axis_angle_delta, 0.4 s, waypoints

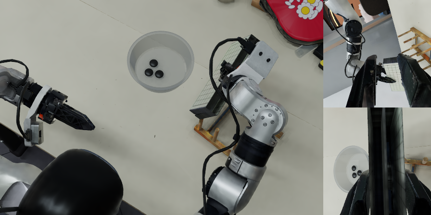R 439 -44 206, 59 36 -73, 4 -91 -41, 31. L 176 137 220, 10 -96 -26, 35 28 -89, 25. Camera -19 -158 1076, 33 21 -92, 53 -85 0

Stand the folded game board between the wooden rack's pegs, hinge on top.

right position: 0.1 -3.9 0.0; rotation: -0.89 0.17 -0.42 16.8; gripper: 0.0
left position: 0.0 0.0 -0.1; rotation: -0.18 0.52 0.84 0.1; gripper: 2.3
